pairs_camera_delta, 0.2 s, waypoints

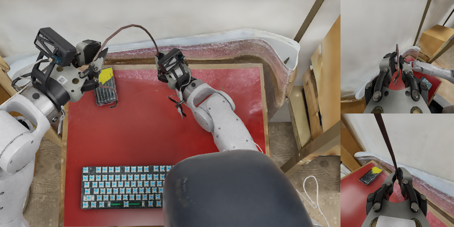R -38 -168 1259, -66 -66 37, 75 -63 21, 5. L -135 -122 830, 61 -68 41, 78 59 -20, 4. Camera 1284, 0 -32 -95

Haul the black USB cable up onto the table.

R: position x=+5 y=-4 z=-10 rotation rx=-0.3 ry=+0.0 rz=-0.1 grip=-5 | L: position x=+0 y=+1 z=+5 rotation rx=-0.7 ry=-0.3 rz=-0.4 grip=-4
